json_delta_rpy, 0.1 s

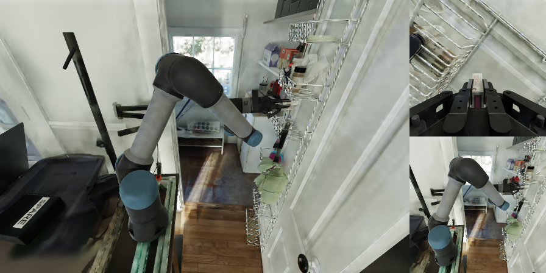R 602 305 379, 98 -19 12, -3 -63 -78, 13. Camera 186 -380 650, 6 84 -54, 100 -6 2

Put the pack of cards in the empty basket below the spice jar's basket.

{"arm": {"position": {"x": 5.3, "y": -0.4, "z": -1.6}, "rotation": {"roll": -0.6, "pitch": 0.9, "yaw": 0.0}, "grip": 0.00}}
